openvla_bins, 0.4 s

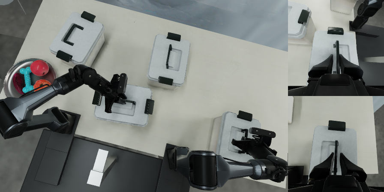R 433 186 809, 11 -17 98, 96 26 -6, 17. L -89 17 816, 50 41 76, -15 91 -39, 17. Camera 981, 7 -23 -97

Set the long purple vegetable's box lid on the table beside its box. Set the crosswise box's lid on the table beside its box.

127 128 128 128 128 128 40 129 127 128 129 128 128 42
